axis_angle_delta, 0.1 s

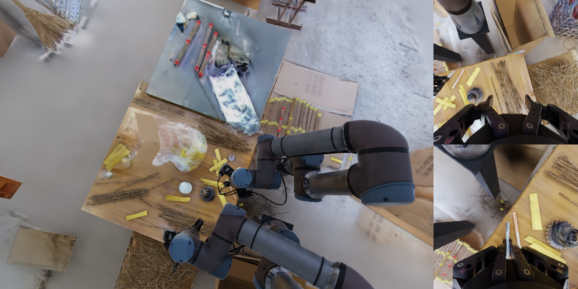R 266 17 458, 1 0 -100, 83 56 0, 8. L 379 292 603, 0 0 -100, 28 96 0, 78. Camera 330 110 1631, 8 -21 -98, -94 -33 0

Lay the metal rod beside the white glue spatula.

right position: -0.5 0.2 -1.9; rotation: -0.35 0.82 -0.45 0.5; gripper: 0.0
left rotation: 0.92 -0.08 -0.38 0.1; gripper: 7.8
